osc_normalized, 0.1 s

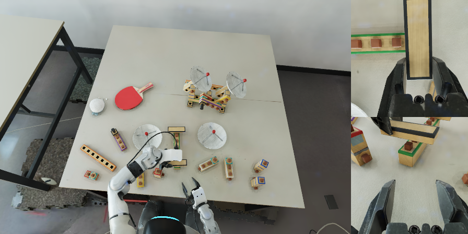R 251 -74 45, 84 48 -24, 49 -87 -2, 50. L 331 13 71, 3 -50 -87, -100 -9 1, 31. Camera 65 -12 1050, 47 2 -88, 6 -100 1

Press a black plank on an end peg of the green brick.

[0.000, 0.000, 0.000, 0.000, 0.000, 0.000, -0.23, 0.001, 0.002, -0.011, 0.000, 0.000, 0.000, 1.00]
